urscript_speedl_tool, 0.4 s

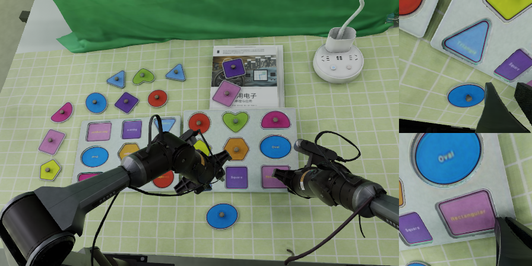R 138 815 220, -15 95 26, 91 24 -34, 5. L -59 764 221, 27 96 1, 83 -23 50, 30. Camera 837, -11 90 41, 99 12 0

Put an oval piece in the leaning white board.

speedl(in_tool([0.000, 0.000, 0.000, 0.00, 0.00, 0.01]), a=5) # right
rq_move(244) # right
speedl(in_tool([-0.091, -0.063, 0.058, 0.13, -0.24, -1.13]), a=5) # left
rq_move(173) # left
